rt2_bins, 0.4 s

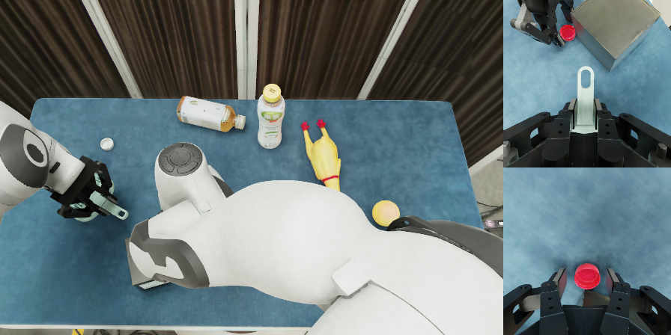R 407 129 25, -11 13 -98, -78 -63 0, 47. L 440 291 101, -17 -34 -92, -88 47 -1, 20. Camera 210 -29 873, 38 1 -92, 1 -100 0

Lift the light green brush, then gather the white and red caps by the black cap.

0 128 128 128 128 128 128 114 128 127 99 174 107 129 255
